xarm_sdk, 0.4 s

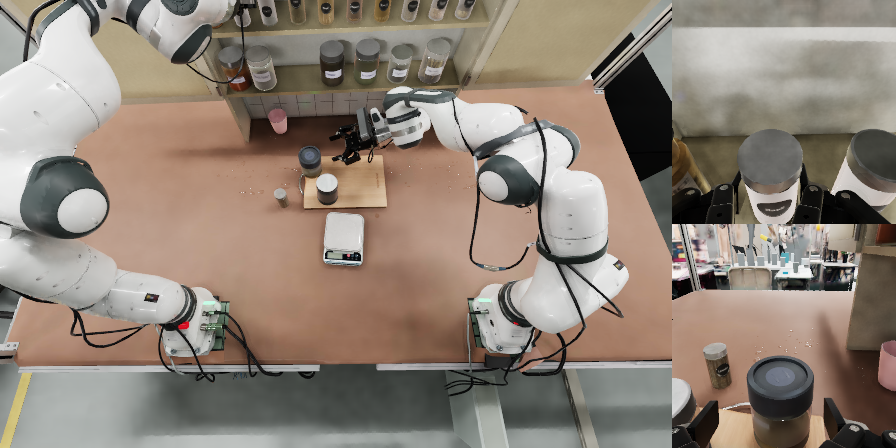R 553 47 152, -10 94 -33, 99 10 1, 84. L 749 288 542, 83 -2 -55, -2 -100 0, 43. Camera -92 24 1048, 36 1 -93, -1 -100 -1
right.set_servo_cartesian([552.7, 47.3, 152.4, 178.9, -70.8, 97.1])
right.set_gripper_position(846)
left.set_servo_cartesian([749.1, 288.0, 542.2, 179.8, -56.4, -1.0])
left.set_gripper_position(432)

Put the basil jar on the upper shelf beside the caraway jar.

right.set_servo_cartesian([557.9, 50.0, 144.5, 181.2, -72.1, 94.4])
right.set_gripper_position(850)
left.set_servo_cartesian([749.1, 288.0, 542.2, 179.8, -56.4, -0.9])
left.set_gripper_position(227)
